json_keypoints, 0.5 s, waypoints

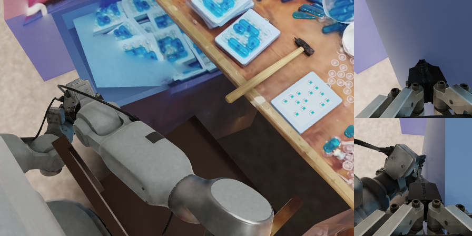R 246 327 -174, 8 61 -79, 99 -11 1, 0. L 277 430 -330, 60 58 -55, 70 -71 1, 0. Camera 171 -198 777, 24 32 -92, 80 -60 0
{"right": {"points": [236.6, 253.9, -79.0, 236.3, 328.0, -174.0, 256.2, 325.7, -173.7]}, "left": {"points": [205.2, 360.1, -263.9, 283.9, 423.0, -329.9, 269.9, 437.2, -330.0]}}

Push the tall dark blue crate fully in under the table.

{"right": {"points": [250.8, 250.0, -80.0, 253.7, 323.8, -175.1, 273.5, 321.1, -174.5]}, "left": {"points": [224.3, 345.3, -248.0, 308.4, 404.4, -310.8, 295.0, 419.3, -311.6]}}
